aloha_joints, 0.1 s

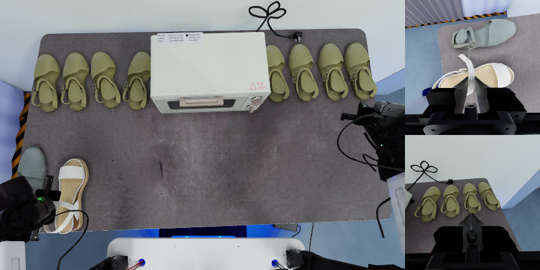R joints -24 103 78 -9 -11 -9, 490 -490 164, 81 -15 -57, -18 -98 0, 0. L joints 29 81 60 -57 -17 -50, 221 479 98, 4 35 -94, 99 -16 -2, 15. Camera 298 14 761, 18 -1 -98, -3 -100 1
[0.506, 1.406, 1.051, -0.986, -0.298, -0.864, 0.17, -0.420, 1.805, 1.358, -0.154, -0.195, -0.152, 0.00]

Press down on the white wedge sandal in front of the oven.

[0.477, 1.397, 1.064, -1.038, -0.250, -0.896, 0.00, -0.420, 1.805, 1.358, -0.154, -0.195, -0.152, 0.00]
